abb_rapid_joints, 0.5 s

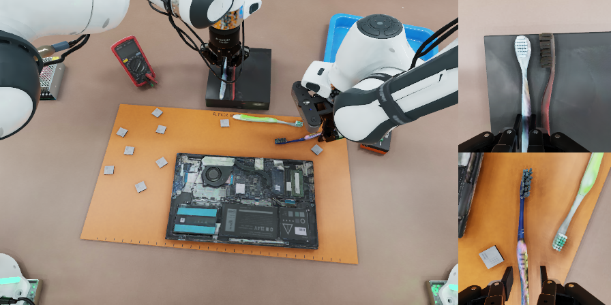R joints 37 19 0 -139 1 159 -69, 391 -230 17, 0 0 -100, 96 28 0, 37. L joints -49 53 9 -70 -8 123 -33, 567 29 55, -1 0 -100, -9 -100 0, 12. Camera -8 8 709, 43 1 -90, 2 -100 0
T_ROB_R: MoveAbsJ [37.0,19.5,-0.2,-138.6,0.7,158.6,-69.4], vmax, fine, tool0;
T_ROB_R: g_MoveTo 37.1;
T_ROB_L: MoveAbsJ [-49.1,53.4,9.4,-69.8,-8.0,122.5,-33.5], vmax, fine, tool0;
T_ROB_L: g_MoveTo 11.8;

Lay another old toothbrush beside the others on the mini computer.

T_ROB_R: MoveAbsJ [37.0,18.8,-0.2,-139.3,0.7,158.5,-69.4], vmax, fine, tool0;
T_ROB_R: g_MoveTo 36.5;
T_ROB_L: MoveAbsJ [-49.1,53.4,9.4,-69.8,-8.0,122.6,-33.5], vmax, fine, tool0;
T_ROB_L: g_MoveTo 0.0;
